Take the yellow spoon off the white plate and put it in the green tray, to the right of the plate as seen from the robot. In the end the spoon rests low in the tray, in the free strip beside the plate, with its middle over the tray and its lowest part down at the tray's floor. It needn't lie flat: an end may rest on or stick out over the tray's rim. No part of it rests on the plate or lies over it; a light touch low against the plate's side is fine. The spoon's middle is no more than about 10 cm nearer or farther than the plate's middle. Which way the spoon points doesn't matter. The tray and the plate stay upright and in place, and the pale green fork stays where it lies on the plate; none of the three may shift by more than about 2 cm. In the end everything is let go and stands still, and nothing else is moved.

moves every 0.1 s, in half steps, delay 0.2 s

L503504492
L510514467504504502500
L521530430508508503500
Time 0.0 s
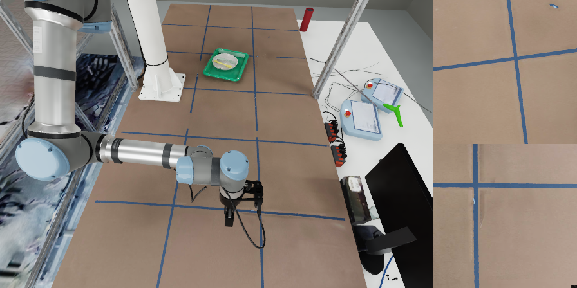C555 R511705315499600492494492401087 L552682738496600501476500403087

L531550379514512505500
L539570327518518505500
L535594273520522503500
L526578310516518501500
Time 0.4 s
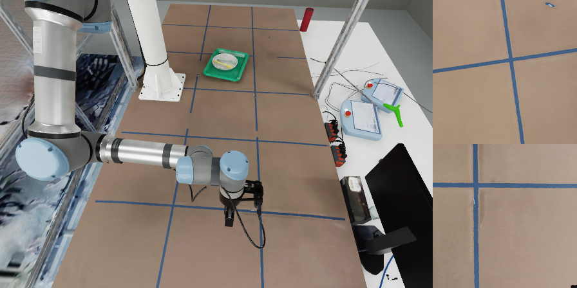C555 R511705315499600492494492401087 L554685731495600504474502404087

L513592270514522499500
L495606234512524497500
L492588278508520497500
L468602234506522496500
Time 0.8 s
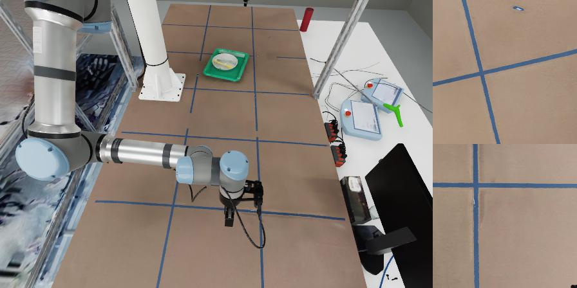C555 R511705315499600492494492401087 L558696707494599512466509407087

L469576300504516498500
L442592254500518496500
L450568311500514496500
L418584259496518496500
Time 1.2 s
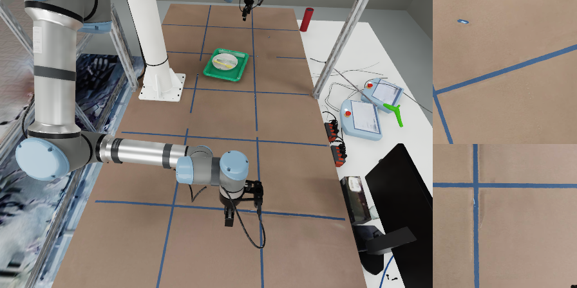C555 R511705315499600492494492401087 L555707678496599516458513410087

L432562314496514496500
L397574269492516497500
L417554322492510497500
L382562284488512497500
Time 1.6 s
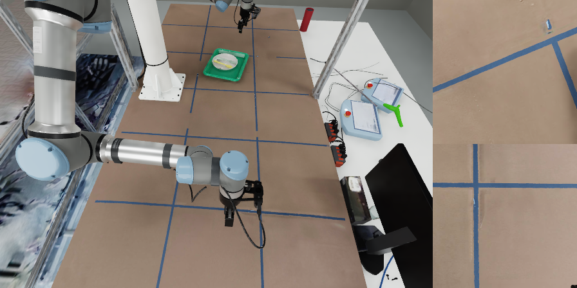C555 R511705315499600492494492401087 L548716653499599515452513413087

L352562262484512499500
L375550305486510499500
L357546298482508501500
L354538312482506501500
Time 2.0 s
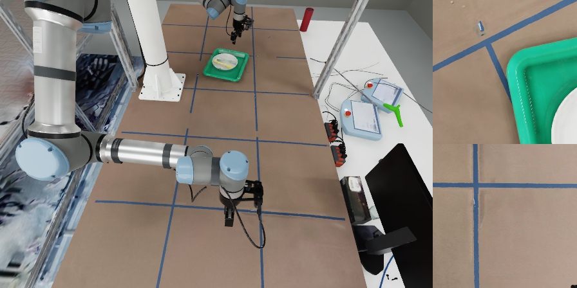C555 R511705315499600492494492401087 L535724628501599511448510415087

L357530328482506501500
L382520362484504501500
L417512406490502501500
L450506444494502500500
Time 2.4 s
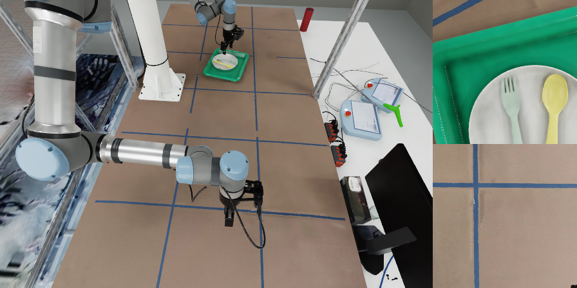C555 R511705315499600492494492401087 L520729608501600505446504416087

L472502470
L487500483
L493498490
L496498494
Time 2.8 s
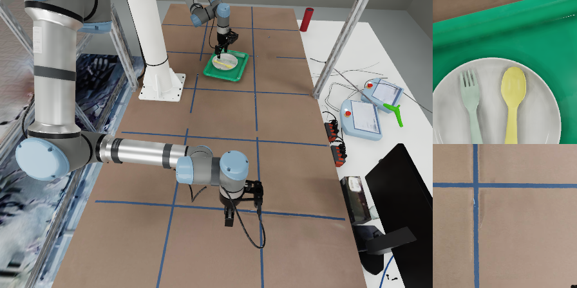C555 R511705315499600492494492401087 L511731597500600501445501417087

L498498496
hold
hold
hold
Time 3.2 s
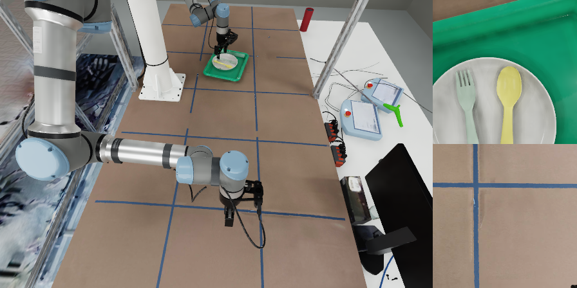C555 R511705315499600492494492401087 L510730596500600500445500417087

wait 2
L504512502500500500460
L508522501500500500460
L508522501500500500460
L510528501
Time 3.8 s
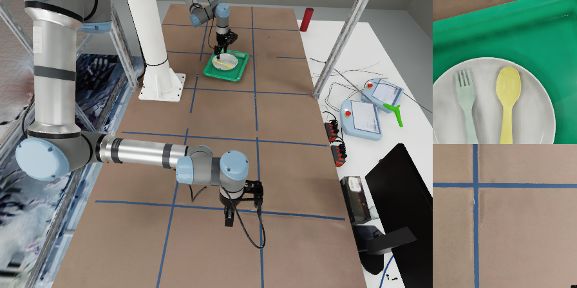C555 R511705315499600492494492401087 L510730596500600500444500417087

L510530501500502500468
L508530501500502500484
L508530501500502500494
L506530502500502500494
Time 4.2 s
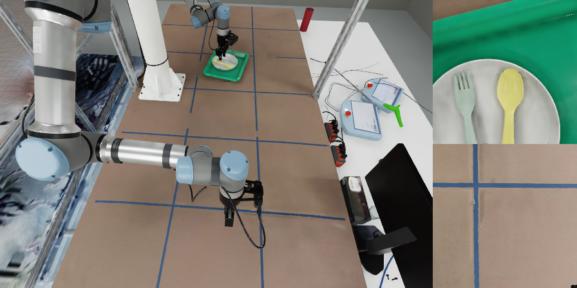C555 R511705315499600492494492401087 L511733596500600500444500417047

L506528500
L506526500
L504524500
L504524502
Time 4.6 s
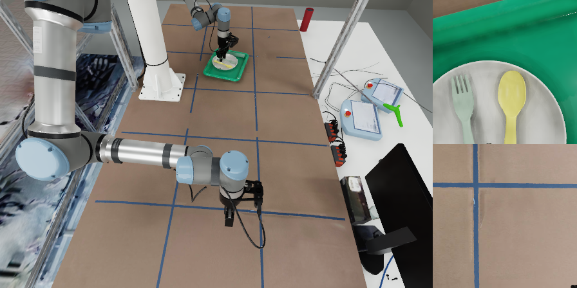C555 R511705315499600492494492401087 L512737596500600500444500417041

L502522502
L502520502
L502518500
L502516500
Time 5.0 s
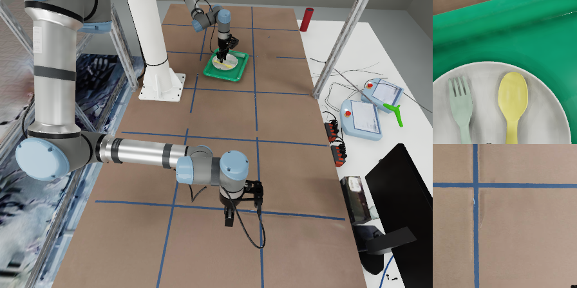C555 R511705315499600492494492401087 L512739596500600500444500417041

L502514500
L502514500
L500512502
L500512502
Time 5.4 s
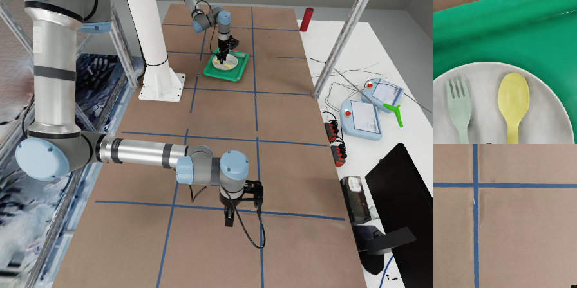C555 R511705315499600492494492401087 L512741596500600500444500417041

L500512502
L500512502
L500512500
L500512500
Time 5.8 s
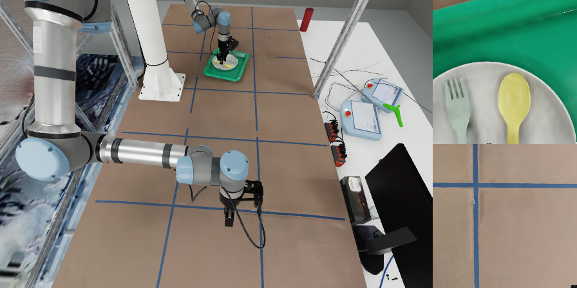C555 R511705315499600492494492401087 L512742596500600500444500417041

L500510500
L500510500
L500510500
L500512500
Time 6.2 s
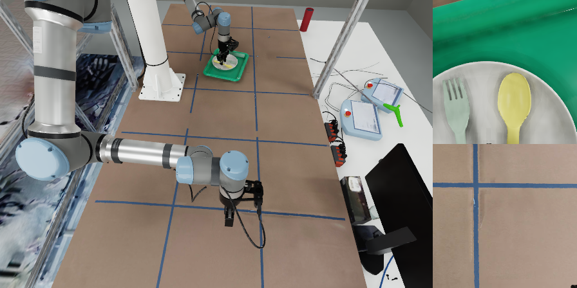C555 R511705315499600492494492401087 L512743596500600500444500417041

L500510502
L500508502
L500506502
L500504502
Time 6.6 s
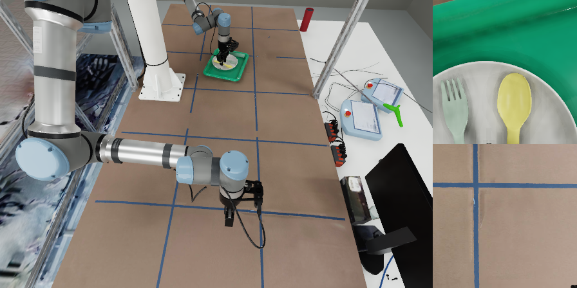C555 R511705315499600492494492401087 L512744596500600500444500417041

L500504502
hold
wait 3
L500500500500500500460
L500500500500500500460
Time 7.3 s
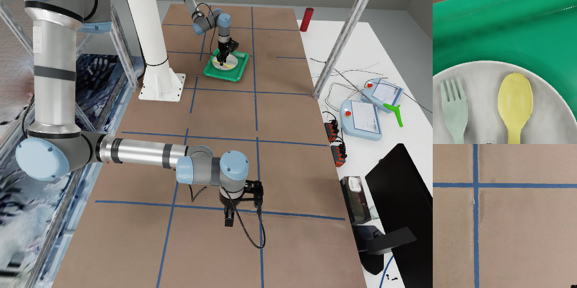C555 R511705315499600492494492401087 L513745596500600500444500417041

L500500500500500500460
hold
L500500500500500500472
L500500500500500500486
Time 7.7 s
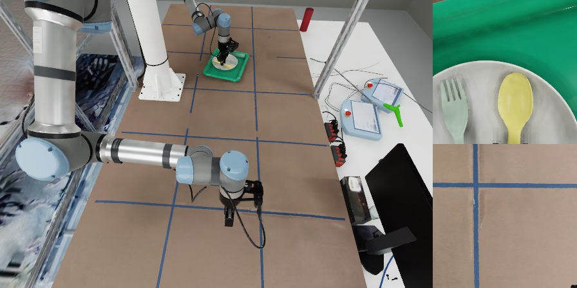C555 R511705315499600492494492401087 L513745596500600500444500417028

L500500500500500500486
L500500500500500500486
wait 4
L500490500
L500482498
L500472494
L499462488
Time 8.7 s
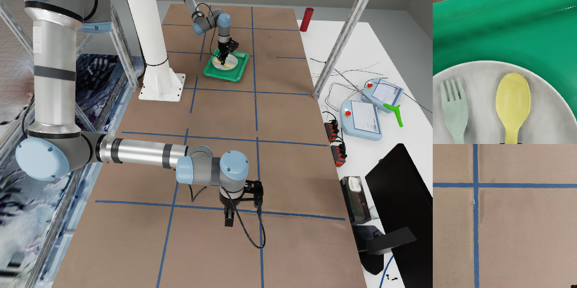C555 R511705315499600492494492401087 L512745596500600500444500417014

L501456484
L501452480
L501458482
L501468486
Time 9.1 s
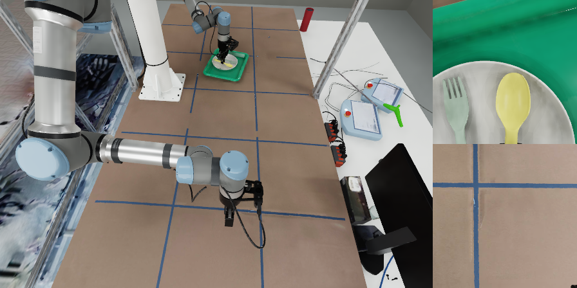C555 R511705315499600492494492401087 L512741596500600501444501417014

L501478490
L502486494
L504490496
L504494498
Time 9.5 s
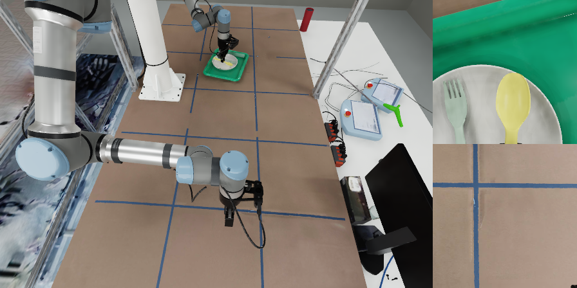C555 R511705315499600492494492401087 L512738594500600501444501417014

L502496498
hold
hold
hold
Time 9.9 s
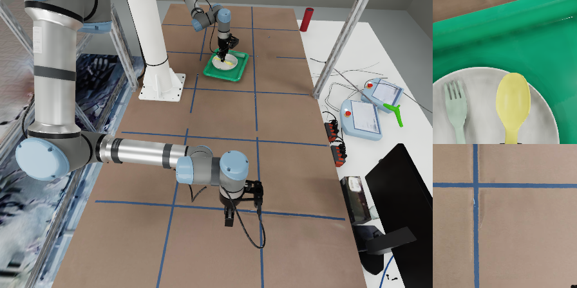C555 R511705315499600492494492401087 L512736593500600500444500417014

hold
L499502490500496500490
L496502478500490500490
L496500466500486500490
L493502462500484502490
L493502458500482502490
L491502457500482502490
